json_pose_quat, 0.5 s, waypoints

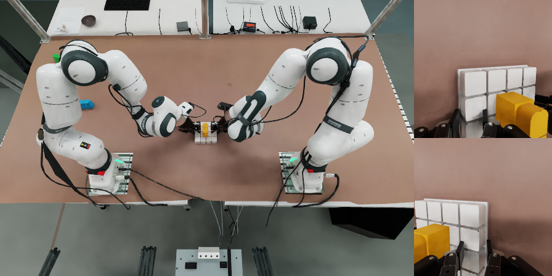R 199 -55 22, 0 45 -90, -1 -90 -45, 34. L 200 53 21, -1 -44 -90, 0 -90 44, 34. Camera -300 -8 1109, 39 0 -92, -1 -100 -1
{"right": {"position": [0.199, -0.055, 0.022], "rotation": [0.229, -0.974, 0.005, 0.002], "gripper": 0.034}, "left": {"position": [0.200, 0.053, 0.021], "rotation": [0.228, 0.974, -0.002, -0.003], "gripper": 0.034}}

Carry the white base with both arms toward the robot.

{"right": {"position": [0.199, -0.057, 0.036], "rotation": [0.193, -0.981, 0.002, 0.000], "gripper": 0.046}, "left": {"position": [0.200, 0.055, 0.036], "rotation": [0.193, 0.981, 0.000, -0.001], "gripper": 0.047}}
